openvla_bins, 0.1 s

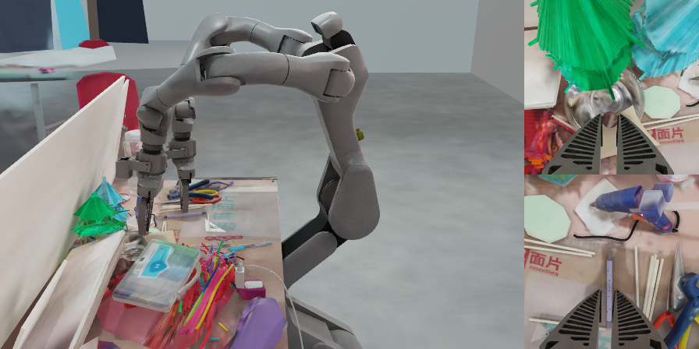R -259 109 2063, -1 94 34, -26 -33 91, 20. L -344 157 1802, -15 94 32, 10 -31 95, 25. Base. Camera 845, 0 -94 -34

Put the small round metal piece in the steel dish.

128 128 128 128 128 128 43 123 132 127 129 118 126 0 128 128 128
